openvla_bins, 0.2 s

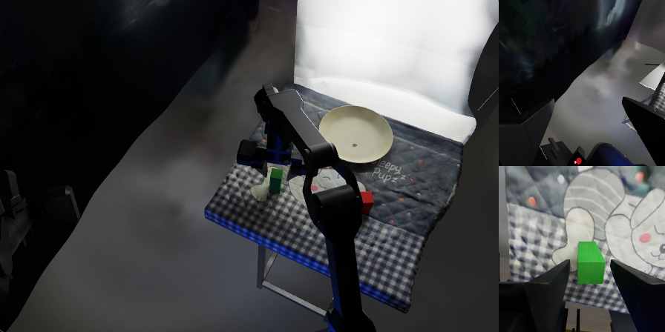R 67 23 1071, 0 59 81, 98 16 -12, 49. L -383 64 759, -21 -26 94, 96 -22 15, 86. Camera 959, 0 -57 -82

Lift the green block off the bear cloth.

128 130 130 128 128 128 142 128 128 128 128 128 128 255
